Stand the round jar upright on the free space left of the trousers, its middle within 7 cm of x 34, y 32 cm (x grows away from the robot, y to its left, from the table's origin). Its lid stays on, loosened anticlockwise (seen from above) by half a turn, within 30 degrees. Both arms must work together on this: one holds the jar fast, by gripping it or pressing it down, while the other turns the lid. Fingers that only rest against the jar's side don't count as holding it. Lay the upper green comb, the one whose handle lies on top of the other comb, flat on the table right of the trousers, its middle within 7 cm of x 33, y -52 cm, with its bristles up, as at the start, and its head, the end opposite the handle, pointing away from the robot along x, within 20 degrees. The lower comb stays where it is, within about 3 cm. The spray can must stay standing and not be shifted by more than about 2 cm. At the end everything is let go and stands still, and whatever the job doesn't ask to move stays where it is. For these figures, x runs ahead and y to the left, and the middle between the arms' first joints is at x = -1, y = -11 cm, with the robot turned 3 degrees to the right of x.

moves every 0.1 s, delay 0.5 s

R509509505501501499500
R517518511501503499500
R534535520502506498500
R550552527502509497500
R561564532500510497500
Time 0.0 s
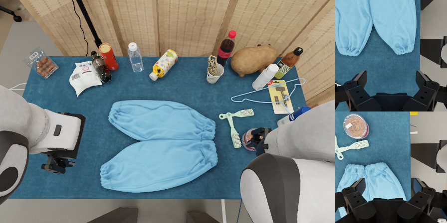C567 R560631268498600497492497400085e552544153 L437628279502600500492500400085e426544161

R565570533497509498500
R565571535496508499500
R565570537495507499500
R566568539496508499500
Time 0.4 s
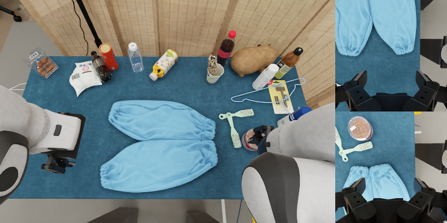C567 R563634272498600501489501401085e552543156 L437628279502600500492500400085e426544161

R566567540496508498500
R559560536496507498500
R551553532497506499500
R538541525497504500500
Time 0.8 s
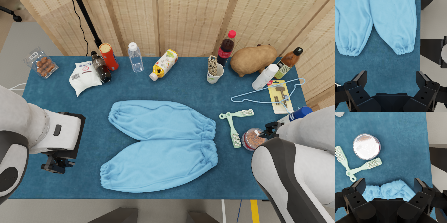C567 R580651281499600504477503403085e554538174 L437628279502600500492500400085e426544161

R528530520499503501500
R517518513
R510510508
R505505504
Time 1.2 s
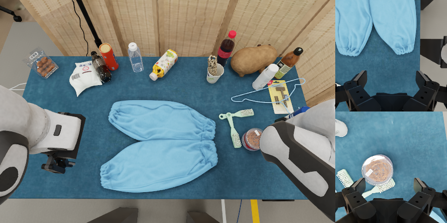C567 R597668290501600502468502405085e560537200 L437628279502600500492500400085e426544161

R504503502
R503503501
R503504501
R503504501
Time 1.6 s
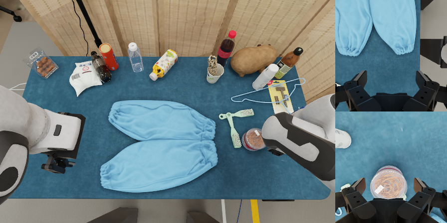C567 R605677295501600500465500406085e564540214 L437628279502600500492500400085e426544161

R503504500
R503504501
R502503501
R501502501
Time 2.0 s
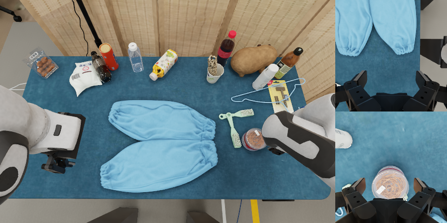C567 R605677296501600500465500406085e564540214 L437628279502600500492500400085e426544161

hold
hold
hold
hold
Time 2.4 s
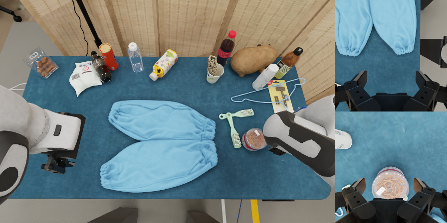C567 R606678296500600500465500406085e565540215 L437628279502600500492500400085e426544161

hold
hold
hold
hold
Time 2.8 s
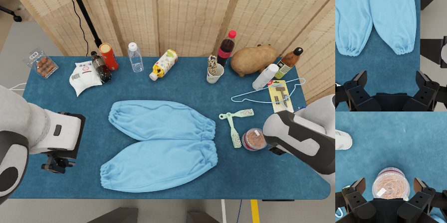C567 R606678296500600500465500406085e565541216 L437628279502600500492500400085e426544161

hold
R500506499
R501513498
R503524497
R504534495
R503536494
R502534495
R498528498
R494522501
R488513504
R484507506
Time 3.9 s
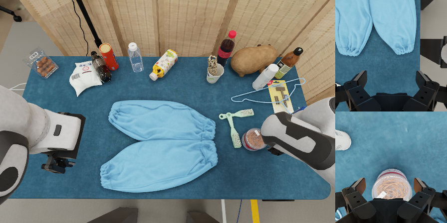C567 R607683296500600501465501406085e566542219 L437628279502600500492500400085e426544161

R484503506
R485501506
R487501504
R489501503
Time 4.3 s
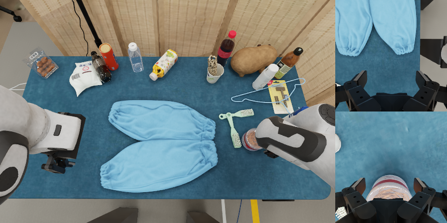C567 R607691295501600500465500406085e567545225 L437628279502600500492500400085e426544161

R491501502
R493501502
R494501501
R494501501
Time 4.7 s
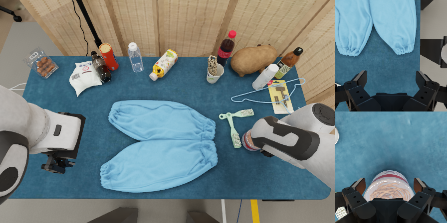C567 R604692296500600500467500406085e567546226 L437628279502600500492500400085e426544161

R494501501
R495501500
R497501499500500500460
R499501498499500500460
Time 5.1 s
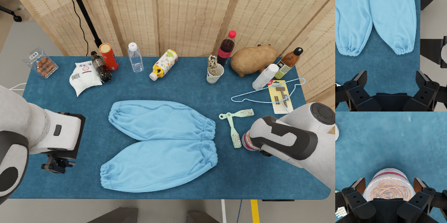C567 R603692297500600500467500406085e567546226 L437628279502600500492500400085e426544161

R500501498499500500460
R500501498
R500501498
R500501498
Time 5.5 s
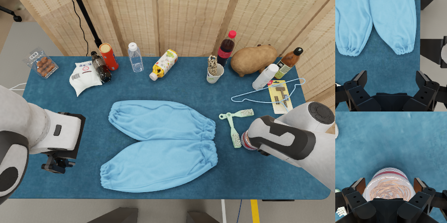C567 R602692298500600500465500406085e566546227 L437628279502600500492500400085e426544161

R500501498
R500501498
R500501498
R500495498
R500490498
R500473498
R500457498
R501450498
R503446499
R505457498
R505471496
R505482495
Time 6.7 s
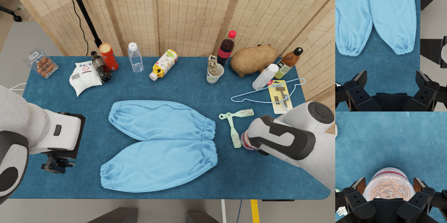C567 R601691297500600500464500407083e566545225 L437628279502600500492500400085e426544161

R505490495
R505491494
R505491495
R504491496
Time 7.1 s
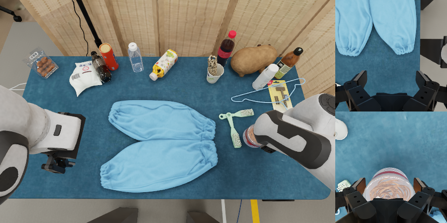C567 R600681298499600500464500407083e564542219 L437628279502600500492500400085e426544161

R502491498
R500492499
R499495500
hold
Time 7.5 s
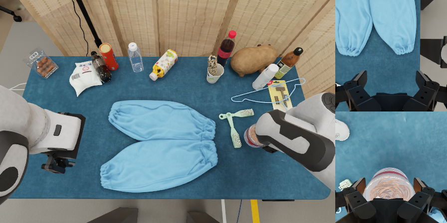C567 R601680298500600500465500406083e564541217 L437628279502600500492500400085e426544161

hold
R500503499
R500503499
R501502500
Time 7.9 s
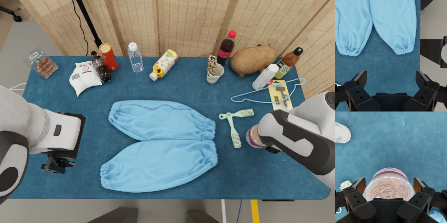C567 R602677297500600500465500406083e564540215 L437628279502600500492500400085e426544161

R501502501
R501501502
R501501502
R501501502
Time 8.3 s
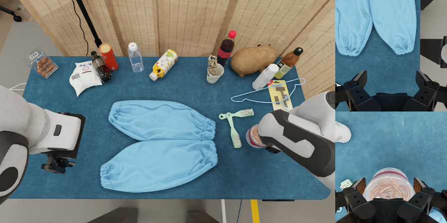C567 R601677297500600499465500406083e564540215 L437628279502600500492500400085e426544161

R501501502
R493499501 L493504498501497497500
R486497500 L486509497502495494500
R468492498 L472517493505489488500
R452487495501501500490 L462525489507485483500
R432481492501502500490 L456530485508483479500
R418475488501503500490 L455531482509482477500
R411471485501503500490 L458531482510482477500
R410470482501503501490 L460529483511482477500
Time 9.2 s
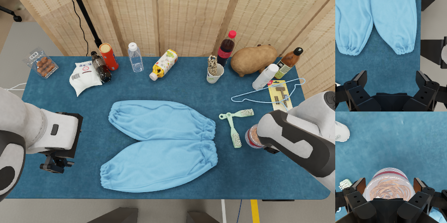C567 R600677297500600499465499406083e563540214 L435629280504600501495501400085e426544160

R413470481 L461529485511482477500
R416471481500503500490 L462528487510481478500
R417473482500504501490 L461528488510481478500
R416475484499504501490 L460529489509481478500
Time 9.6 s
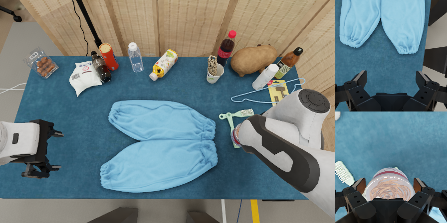C567 R582674297501600499462500407083e559538208 L420637277521597508513506401085e425546157

R414478485499504502490 L457532490508481478500
R412480485499504503490 L454535490506482479500
R411482486499504503490 L455538491505482480500
R410483488498505503490 L455539494504482480500
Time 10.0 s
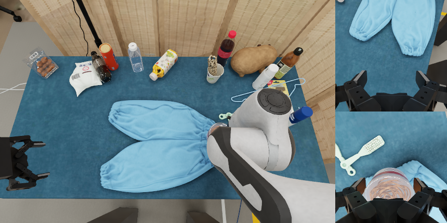C567 R555666294502600500460501408083e554536197 L407645273540589523532510406085e423548153

R409485489498505503490 L459543497503484481500e453482558
R408487490497505503490 L462546497503485482500e448485564
R406492491497504503490 L467554497502491486500
R404498492496504504490 L471559495502496489500
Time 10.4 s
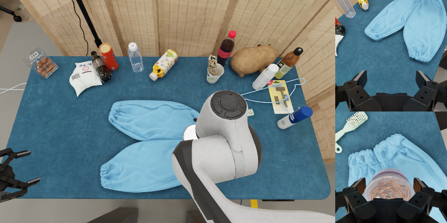C567 R529661290503600502457503410083e551536191 L395652269553574542552511416085e418549154

R403503493495504503490 L478562497503500492500e423531523
R403507494494504503490 L484563500505501492500e419551500
R404509495494504502490 L490558503507500492500e426559486
R404511496495503501490 L498552506508500491500
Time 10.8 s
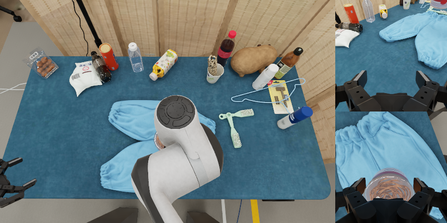C567 R504655287503600504453505412083e547536191 L384662268558556559569504428085e405547163

R404512496495503501490 L502538510508500492500
R403513496495503501490 L502527510507500493500
R403514496495504500490 L499516508505500496500
R403515496495504500490 L498510505503500499500
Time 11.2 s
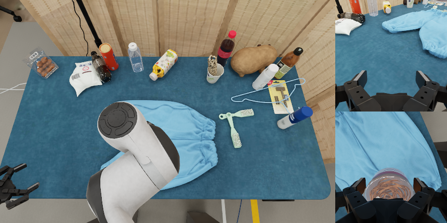C567 R477654283501600504449504414083e543537198 L377679265561552560570500429085e388552172

R402517495495504500490 L498506503
R402519495495504500490 L499505501
R404523496496504500490 L500504501
R405527498496505500490 L500504501
